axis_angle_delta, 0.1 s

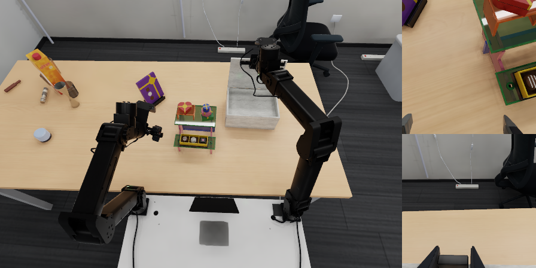R 568 -179 285, 94 -3 -35, -4 -100 0, 22. L 263 259 192, 61 -20 -76, -32 -95 -1, 70. Camera -189 31 905, 51 3 -86, 4 -100 -2

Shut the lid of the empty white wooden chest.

right position: -2.8 0.1 -0.2; rotation: 0.06 0.88 -0.47 1.2; gripper: 1.7
left position: 0.0 0.0 0.0; rotation: -0.52 0.61 0.60 0.1; gripper: 7.1
